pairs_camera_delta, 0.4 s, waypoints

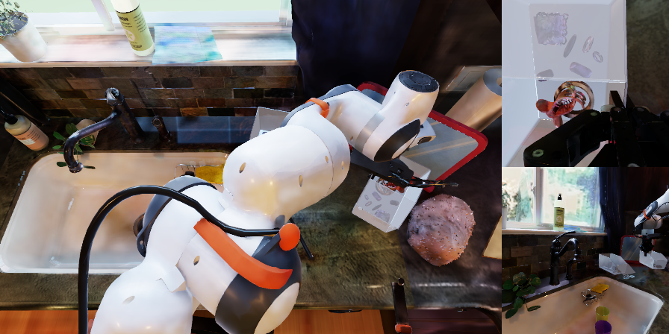R 345 20 810, 12 52 85, -81 -44 39, 4. Camera 850, -1 -47 -88

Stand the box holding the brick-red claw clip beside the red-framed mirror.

position x=+5 y=-6 z=+28 rotation rx=+0.2 ry=-1.8 rz=+1.8 grip=-4
